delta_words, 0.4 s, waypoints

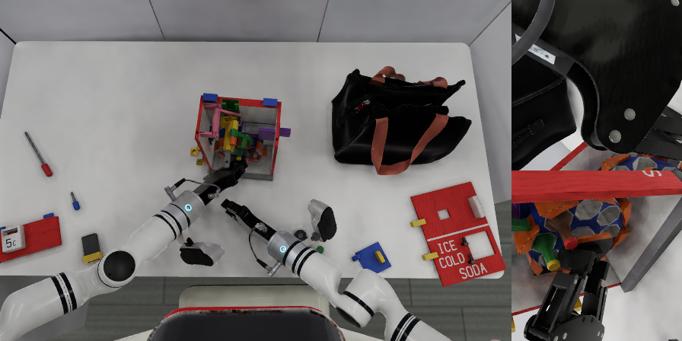R -57 811 126, -70 45 55, 27 88 -38, 24. L -45 785 215, 57 48 66, -70 71 9, 27. Camera 866, 0 97 25, 100 0 0

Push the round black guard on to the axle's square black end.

R right 0 tipaway 0 open 1 L away 1 ccw 1 open 14
